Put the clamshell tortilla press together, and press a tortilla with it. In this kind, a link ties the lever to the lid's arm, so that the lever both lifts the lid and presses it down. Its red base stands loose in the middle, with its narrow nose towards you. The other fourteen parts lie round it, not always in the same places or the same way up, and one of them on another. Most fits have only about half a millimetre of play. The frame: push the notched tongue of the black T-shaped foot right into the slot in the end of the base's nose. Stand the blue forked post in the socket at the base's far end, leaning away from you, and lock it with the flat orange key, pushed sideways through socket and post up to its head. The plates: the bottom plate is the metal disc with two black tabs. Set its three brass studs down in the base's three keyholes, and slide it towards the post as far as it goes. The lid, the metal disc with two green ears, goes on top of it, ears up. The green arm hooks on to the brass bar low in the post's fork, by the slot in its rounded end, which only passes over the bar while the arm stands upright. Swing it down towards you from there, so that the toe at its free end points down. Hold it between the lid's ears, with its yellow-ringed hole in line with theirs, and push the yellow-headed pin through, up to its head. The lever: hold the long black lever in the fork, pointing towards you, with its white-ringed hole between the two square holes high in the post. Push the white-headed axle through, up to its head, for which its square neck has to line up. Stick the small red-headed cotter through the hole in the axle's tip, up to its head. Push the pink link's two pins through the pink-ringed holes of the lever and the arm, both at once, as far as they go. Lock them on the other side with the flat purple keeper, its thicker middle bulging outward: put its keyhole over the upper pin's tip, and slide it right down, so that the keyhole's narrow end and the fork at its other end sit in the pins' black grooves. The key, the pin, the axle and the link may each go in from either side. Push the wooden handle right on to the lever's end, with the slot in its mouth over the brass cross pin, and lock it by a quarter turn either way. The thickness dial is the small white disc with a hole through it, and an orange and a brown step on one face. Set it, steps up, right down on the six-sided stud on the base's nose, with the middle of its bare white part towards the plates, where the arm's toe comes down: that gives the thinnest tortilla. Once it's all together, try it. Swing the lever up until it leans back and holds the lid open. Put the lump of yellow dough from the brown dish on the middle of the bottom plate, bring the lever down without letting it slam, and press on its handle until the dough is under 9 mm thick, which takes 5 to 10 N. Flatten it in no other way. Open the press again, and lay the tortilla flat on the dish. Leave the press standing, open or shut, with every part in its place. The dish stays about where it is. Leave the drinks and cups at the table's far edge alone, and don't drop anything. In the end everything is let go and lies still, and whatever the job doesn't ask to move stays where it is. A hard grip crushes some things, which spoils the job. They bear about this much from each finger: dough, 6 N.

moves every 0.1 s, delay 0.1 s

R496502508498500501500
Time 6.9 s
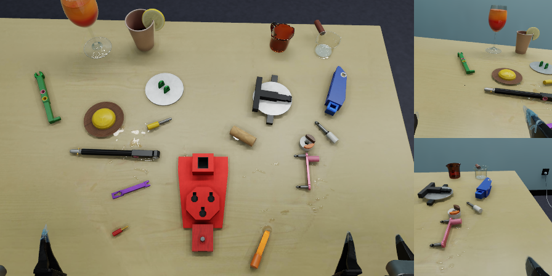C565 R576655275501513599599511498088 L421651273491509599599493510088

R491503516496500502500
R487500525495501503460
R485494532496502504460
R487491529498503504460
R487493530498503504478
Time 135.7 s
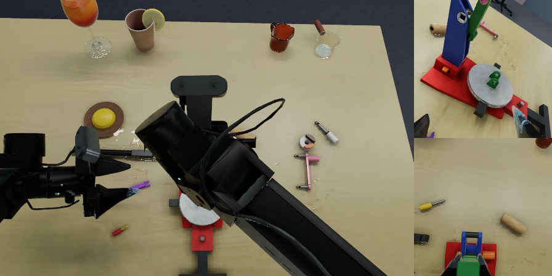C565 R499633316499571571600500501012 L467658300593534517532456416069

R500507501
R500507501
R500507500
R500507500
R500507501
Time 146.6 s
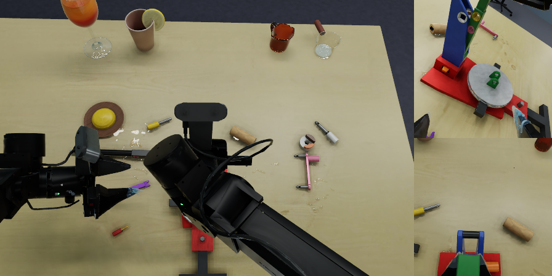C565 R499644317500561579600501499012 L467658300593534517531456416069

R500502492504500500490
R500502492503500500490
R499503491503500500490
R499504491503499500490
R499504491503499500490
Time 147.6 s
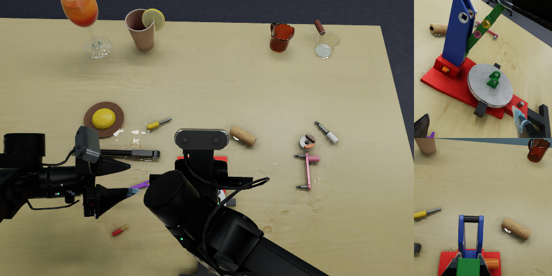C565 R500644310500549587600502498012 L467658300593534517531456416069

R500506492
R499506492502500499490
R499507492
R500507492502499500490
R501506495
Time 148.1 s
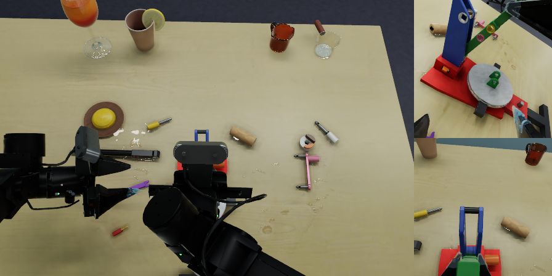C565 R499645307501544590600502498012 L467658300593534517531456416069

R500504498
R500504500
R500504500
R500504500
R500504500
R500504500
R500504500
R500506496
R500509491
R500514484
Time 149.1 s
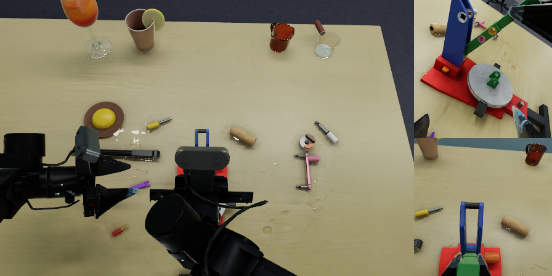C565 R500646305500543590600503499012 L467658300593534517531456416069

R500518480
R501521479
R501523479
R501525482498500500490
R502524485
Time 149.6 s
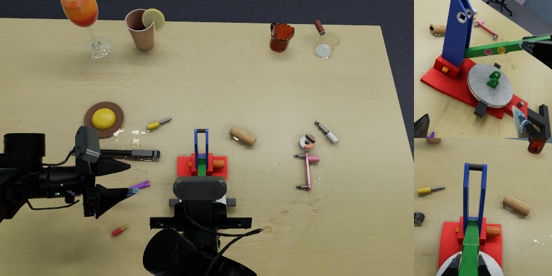C565 R499654295499545590600500501012 L467658300593534517531456416069

R502523488
R502523490501502502490
R502519495502503503490
R502515497503503503490
R502512499503503502490
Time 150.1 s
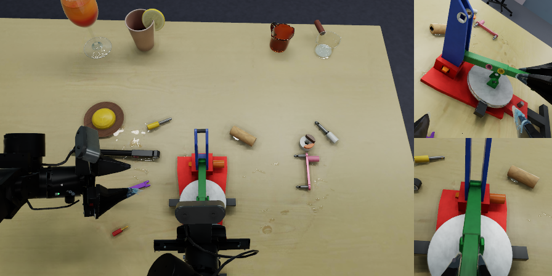C565 R500666288499547588600499502012 L467658300593534517531456416069

R502511500503502502490
R502505501503502502490
R502504502502502502490
R502505502502502502490
R502505502502502502490
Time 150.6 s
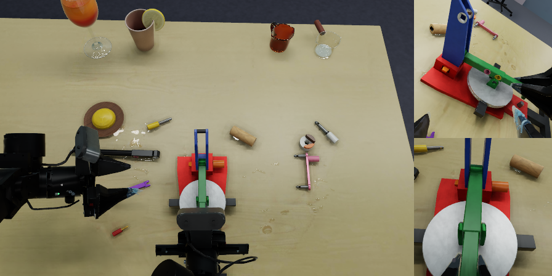C565 R500672287499547588600500502012 L467658300593534517531456416069

R502503502502502502490
R502502502502502501490
R502503503503502502490
R502504503503503502490
R502504503502502502490
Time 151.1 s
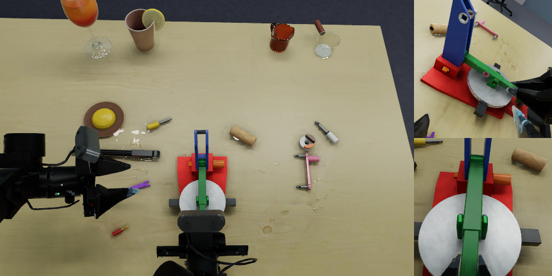C565 R500675287498547588600500502012 L467658300593534517531456416069

R502501503502502501490
R502498502502502502490
R502498502502502501490
R502498502502502501490
R502498503502502501490
R503498503502502501490
R503498503502502501490
R502498502502502502490
R501499501501501501490 L500502506501500503500
R500499500500500500490 L499505513502499505500
R500499500500500500522 L498511524504499511464
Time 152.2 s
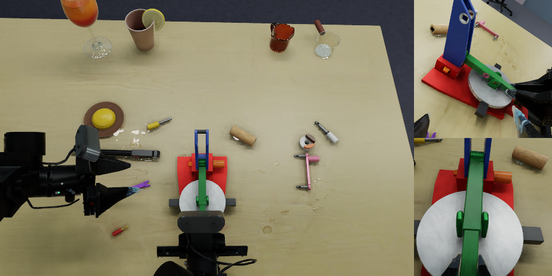C565 R500676287499547588600500501012 L467658302592534517532457416069

R501499501500501500522 L497515531505498515464
R501496499501501501517 L496517535506498518476
R495494497501500504500 L495518536506499518494
R494495497501499504500 L496514524504499513500
R494491492501499504500 L496514524504499513500
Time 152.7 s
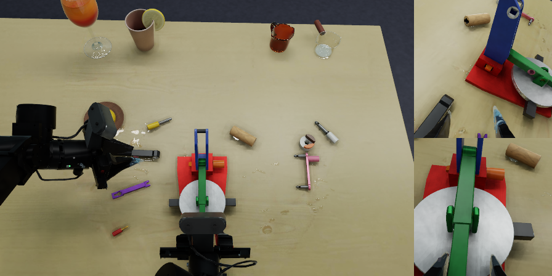C565 R502677286502547588600496500032 L465664316583552522541471413035

R494487487501499505500 L496514530506499516500
R494488490502500505500 L496511525505499513500
R496483490503501505500 L495512524504499514500
R496476488504502506500 L495514530505500516500
R495476491505503506500 L495512524504500513500
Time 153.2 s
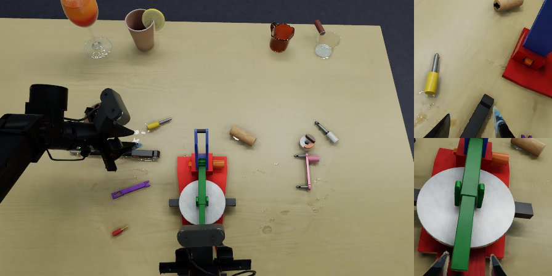C565 R501677279500552586600494504032 L463669328572565526545485412035

R497477497503502504500 L495513523504500513500
R499475501502501503500 L495513529505500515500
R497476502502500504500 L495510524505499513500
R495479506498497503500 L496506509502499508500
R496481510494493500500 L498501502500500503500
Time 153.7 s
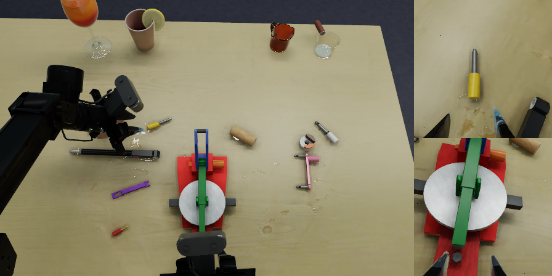C565 R502673274499557582599491507032 L462675339559575529546498411035

R497480513491490499500 L498500502
R497482513490489498500 L498500502
R497483513491487499500 L498500501
R497484514491486500500 L498500501
R496483515492485502500 L498500501
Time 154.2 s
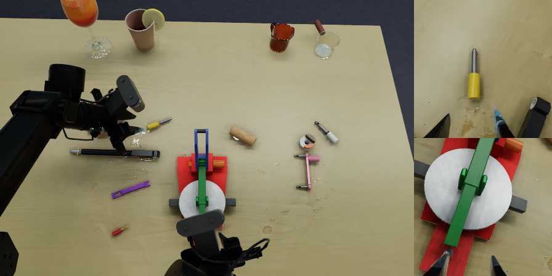C565 R504672276493575566595486526032 L462675339558576529546499411035

R495483516493484503500
R495484516494483504500
R495484517495482505500
R495484517497481506500
R495483518498481508500
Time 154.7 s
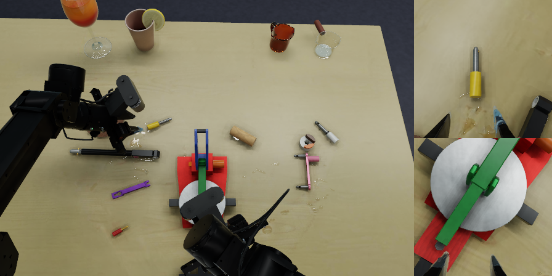C565 R506671279480587544585494552032 L462675339557577529546499411035

R495483519499481509500
R494484519501480511500
R495486519502480512500
R495487519503480513500
R495487520506481514500
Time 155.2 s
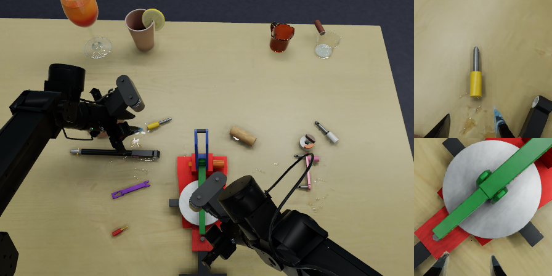C565 R508671282460589523567511574032 L461675339557577529546499411035

R496487521507481514500
R495488521509481515500
R496489521510482516500
R496488521512483518500
R496489521514483518500
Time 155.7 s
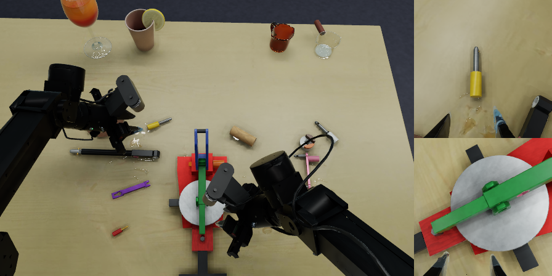C565 R509671285439579507541524588032 L461675339557577529546499411035

R497490520515484518500
R498492520516485518500
R498492519517487519500
R499492519518488519500
R499492519519489518500
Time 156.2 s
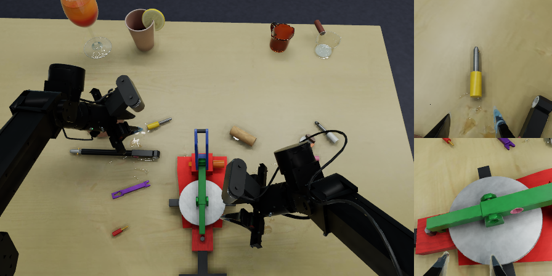C565 R510672289420560498515524596032 L461675339557577529546499411035

R499492518519491517500
R499492515517493513500
R499493515516495512500
R499494515516495512500
R500495515516495512500
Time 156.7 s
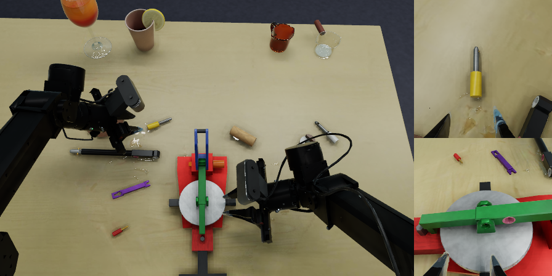C565 R510674292410543494500514599032 L461675339557577529546499411035

R500493513514497509500
R499491511512498505500
R498491510510499503500
R498492509509500502500
R499491510508500502500
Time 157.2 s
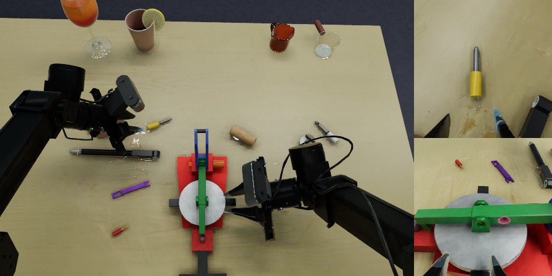C565 R511674293407535494496508600032 L461675339557577529546499411035

R499491510508500502500
R499492508506500501500
R499495505504500501500
R500497503
R500498502
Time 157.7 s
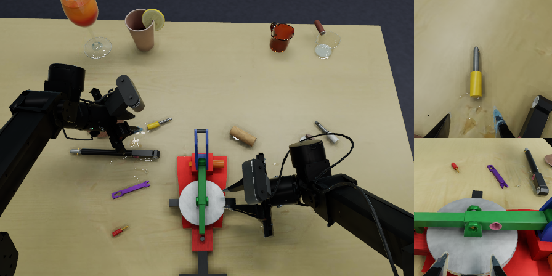C565 R510673295406534495496502600032 L461675339557577529546499411035

hold
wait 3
L506509503
L511515506
L512516506
L512515505
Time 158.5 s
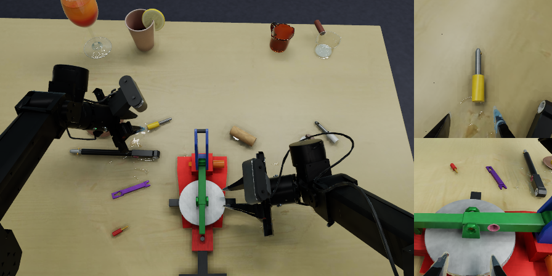C565 R510673295406534496496501600032 L463678341557577529546500411035

L510512505
L507512505
L506510504
L506508503
L506508503
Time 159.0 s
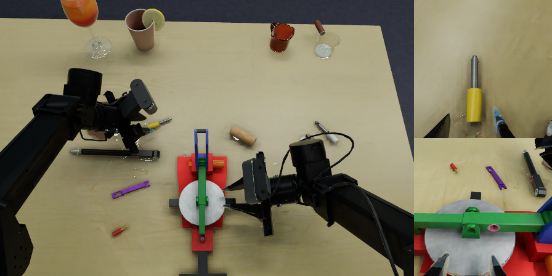C565 R510673295406534496496501600032 L467682342557577529546500411035

L506508503
L506509503
L505508503
L503505502
L502503501
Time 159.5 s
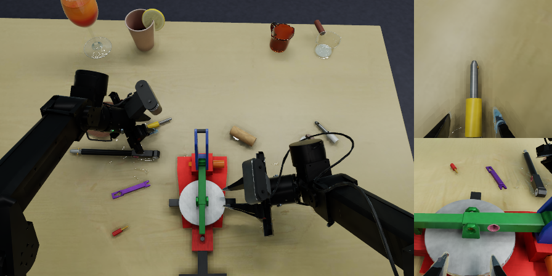C565 R510673295406534496496501600032 L469685343557577529546500411035

L502502501
L502502501
L501503501
L501503500
hold
hold
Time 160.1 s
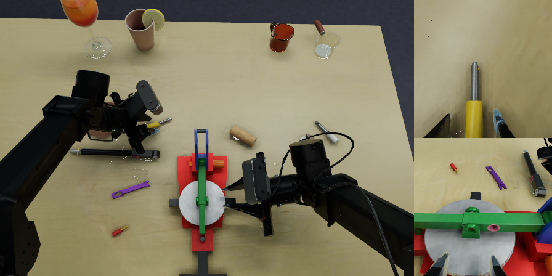C565 R510673295406534496496501600032 L469685344557577529546500411035

L500501500500499500465
L500501500500499500465
L500500499500500500478
L500500498500500500488
L500500498499500500488
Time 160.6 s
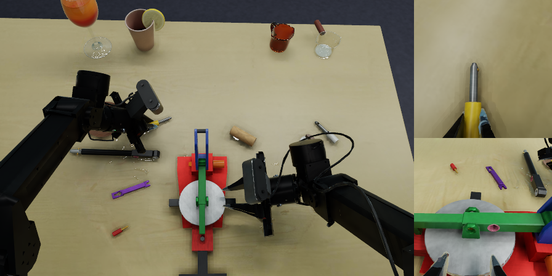C565 R510673295406534496496501600032 L469685344557576530546500411012

L500500498499500500488
L500500498
hold
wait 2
L500496499
L500491499
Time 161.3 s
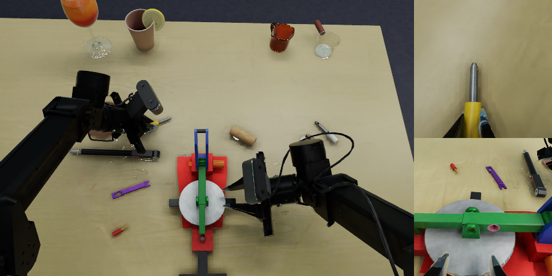C565 R510672295406534496496501600032 L469685344557576530546500411012

L500483497
L501474497502502500490
L503469489503505499490
L504470479503508499490
L506477468503511498490
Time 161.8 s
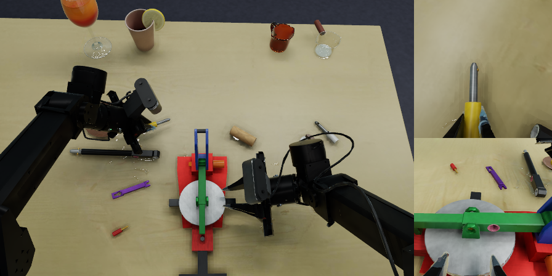C565 R510672295406534496496501600032 L469679339557578526544498410012

L508484464503512497490
L508487467503512496490
L508489468503512496490
L508490467503512495490
L508492467503512495490
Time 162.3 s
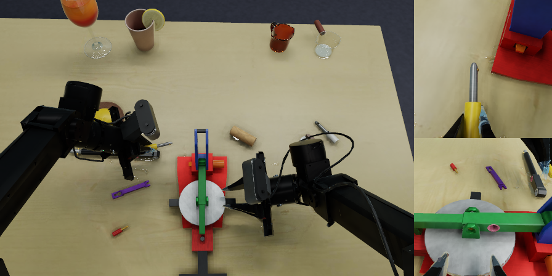C565 R510672295406534496496501600032 L471674322562577516529497404013

L509495467503512495490
L509498466504512495490
L508499469504511495490
L509499472504510494490
L508499476504509494490
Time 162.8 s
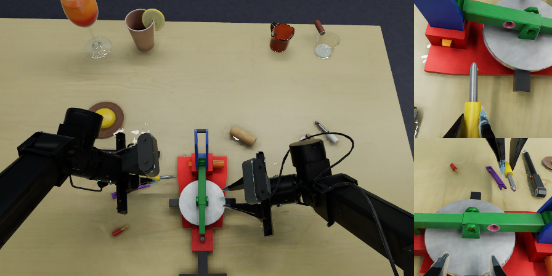C565 R510672295406534496496501600032 L474675304566575506513496401013

L508500480503508495490
L507498488503506496490
L509497492503504496490
L510497494503503496490
L511497494503503495490
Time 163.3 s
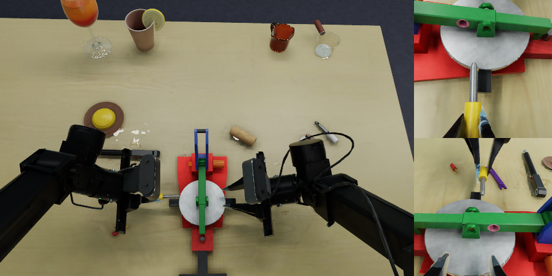C565 R510672295406534496496501600032 L476676296568573501504497400013

L509496497503502496490
L509495500502502496490
L510495503502501497490
L512495503502501497490
L512496503502500497490
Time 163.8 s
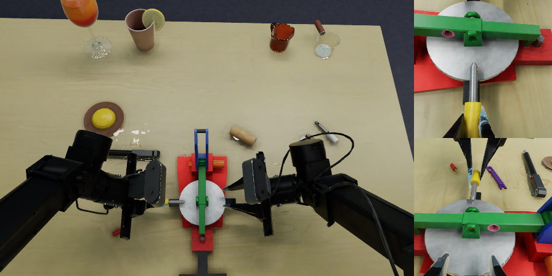C565 R510672295406534496496501600032 L479677293569572500502498400013

L510496504502500497490
L506497504501500497490
L503497504
L503497503
L503497503
L503497503
L503498503
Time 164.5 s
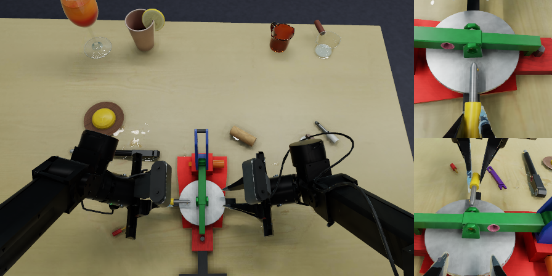C565 R510672295406534496496501600032 L482676294570571500501499400013

L502498502
hold
hold
hold
hold
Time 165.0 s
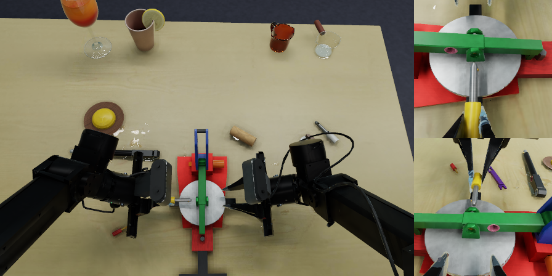C565 R510672295406534496496501600032 L483676294571570500501499400013

R494502499 L501501500
R488503499
R486505499 L502501500500500501490
R489507500 L502501499
R492509501
R493509501
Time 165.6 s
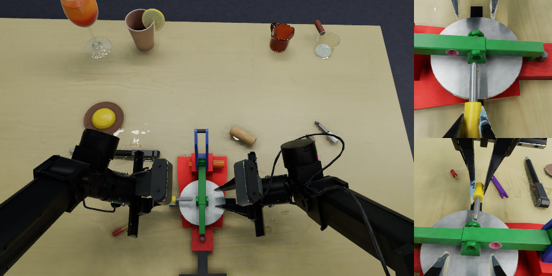C565 R506672295405532495494499600032 L483675294572570501501500400013

R493509501
R493509501
R493509501 L499502500
R496508501
R499507501
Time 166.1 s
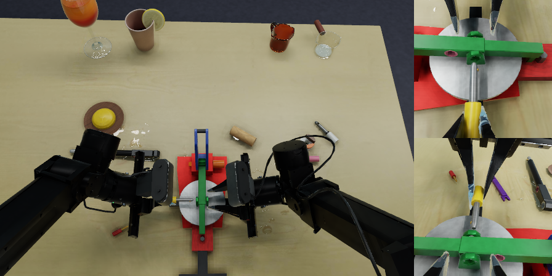C565 R502673295406532495494499600032 L483676294571570501501500400013

R501506501
R501506501
R501504501
R500503500
hold
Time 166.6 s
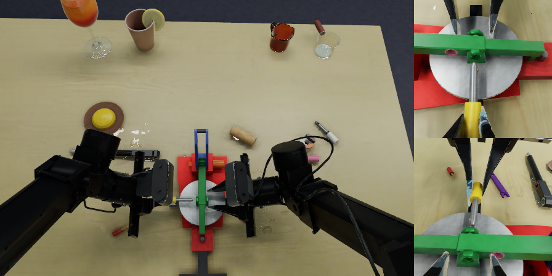C565 R502675295406534496496500600032 L483676294571571501501500400013

R500501500500501500468
R500500500501500500468
R500499500501500500481
R500499500501500500483
R500499500500500500483
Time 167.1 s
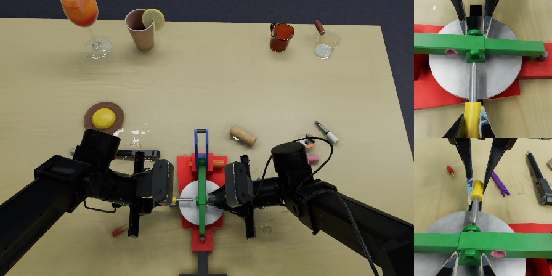C565 R502675295406534496496500600018 L483676294571571501501500400013

R500499500500500500483
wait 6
L502500499498500500490
L504500499496500500490
L506499500495500500490
L508498500494500499490
L507498500495500499490
L508497499494500499490
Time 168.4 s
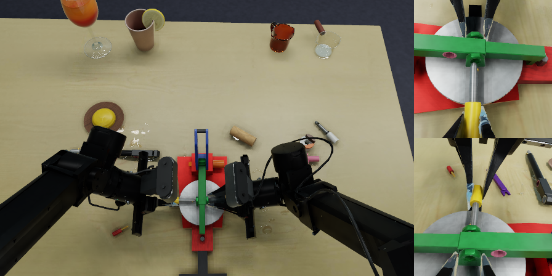C565 R502675295406534496496501600018 L485677294570571496502493400013

L510495499494500498490
L511495499494501498490
L513495498495501497490
L515495498496501496490
R498500499 L516494498498502496490
